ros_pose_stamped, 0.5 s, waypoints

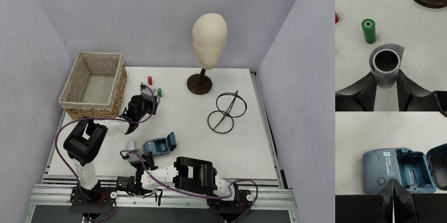R 184 60 58, 98 -3 -20, 6 -89 45, 0. L 453 47 92, 83 -45 -32, -45 -89 8, 26. Camera -134 -28 991, 51 1 -86, 2 -100 0
right_pose: {position: {x: 0.1840, y: 0.0600, z: 0.0576}, orientation: {x: 0.757, y: 0.169, z: 0.611, w: 0.159}}
right_gripper: {position: 0.0000}
left_pose: {position: {x: 0.4530, y: 0.0465, z: 0.0920}, orientation: {x: 0.794, y: -0.168, z: 0.560, w: 0.168}}
left_gripper: {position: 0.0261}

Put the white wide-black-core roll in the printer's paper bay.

right_pose: {position: {x: 0.1791, y: 0.0560, z: 0.0285}, orientation: {x: 0.785, y: 0.182, z: 0.571, w: 0.157}}
left_pose: {position: {x: 0.3685, y: 0.0404, z: 0.0937}, orientation: {x: 0.915, y: -0.076, z: 0.356, w: 0.174}}
left_gripper: {position: 0.0090}
